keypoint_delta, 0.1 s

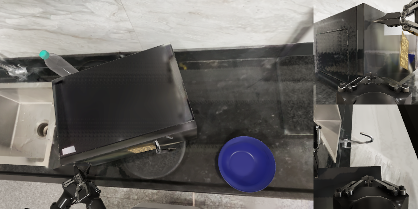R -385 675 0, -56 0 83, 1 -100 0, 0. L -397 798 3, 56 0 83, 83 -1 -56, 0. Camera 885, -17 95 27, 98 17 0

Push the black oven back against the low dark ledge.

R502501513504503501503503501 L485498510494498506493498504
